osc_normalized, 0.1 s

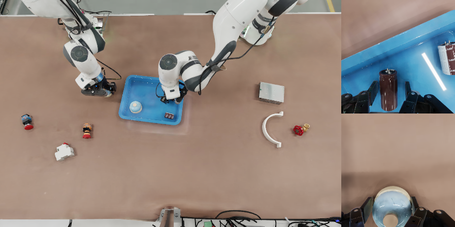R 373 -350 12, 0 0 -100, -4 -100 0, 65. L 410 4 18, 0 0 -100, 87 -50 0, 47. Camera 865 29 1044, -33 -2 -94, -1 100 -1

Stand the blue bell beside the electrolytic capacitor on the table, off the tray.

[0.000, 0.000, 0.000, 0.000, 0.000, 0.000, 0.26, 0.004, -0.011, -0.010, -0.012, -0.003, -0.001, 0.02]
